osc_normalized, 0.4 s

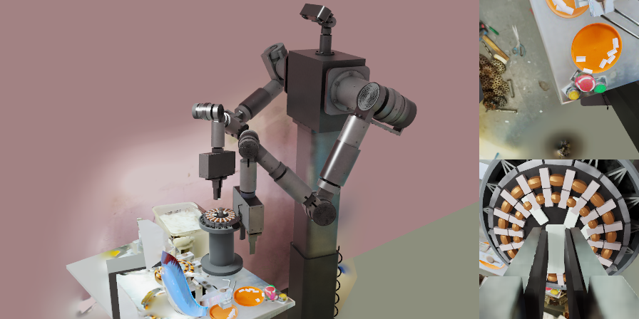R 447 76 265, 9 19 -98, -83 -53 -18, 7. L 457 408 253, 0 -2 -100, -2 -100 2, 80. Camera 941 1680 1015, -32 -88 -34, -94 34 0

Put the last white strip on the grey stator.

[-0.088, 0.159, 0.112, 0.052, -0.048, 0.188, 1.00, 0.000, 0.000, 0.000, 0.000, 0.000, 0.000, -1.00]
